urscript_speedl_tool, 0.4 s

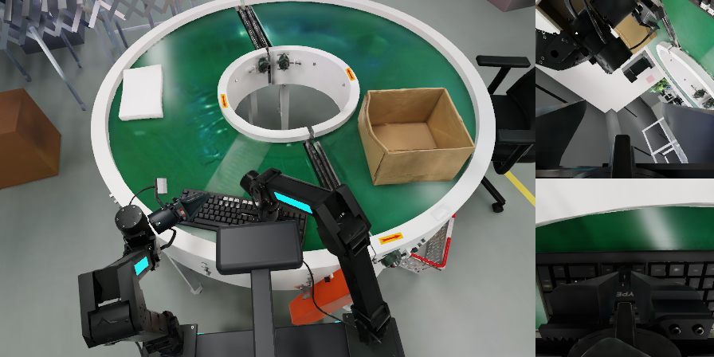R -26 923 445, -4 100 -4, -98 -3 21, 14. L -197 740 457, 79 0 61, -39 77 50, 83. Camera 961, -2 82 57, 100 3 0

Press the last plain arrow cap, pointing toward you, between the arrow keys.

speedl(in_tool([-0.001, 0.002, 0.000, 0.00, 0.00, 0.00]), a=5) # right
rq_move(225) # right
speedl(in_tool([0.000, 0.000, 0.001, 0.00, 0.00, 0.00]), a=5) # left
rq_move(1) # left
